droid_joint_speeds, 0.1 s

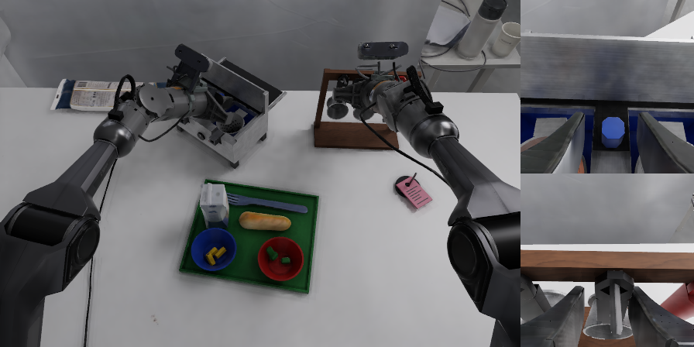R joints 25 127 -103 -21 27 25, 606 -235 146, 75 -3 -66, -4 -100 0, 31. L joints -13 139 -122 -43 31 52, 617 68 114, 64 -51 -58, -62 -78 0, 34. Camera 39 -18 722, 54 0 -84, 0 -100 0

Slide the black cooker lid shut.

[-0.01, -0.01, 0.00, 0.01, 0.00, -0.01, 0.70, -0.01, 0.00, 0.00, 0.00, -0.01, 0.01, 0.71]
